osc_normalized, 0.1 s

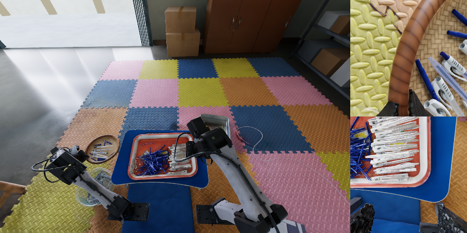R 222 -108 256, 25 12 -96, 1 -99 -13, 61. L 324 654 -85, 45 -9 -89, 61 -70 38, 9. Camera -51 -34 862, 63 4 -77, 3 -100 -2

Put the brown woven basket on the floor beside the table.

[0.000, 0.000, 0.000, 0.000, 0.000, 0.000, -0.31, 0.002, -0.008, -0.143, 0.000, 0.000, 0.000, 1.00]
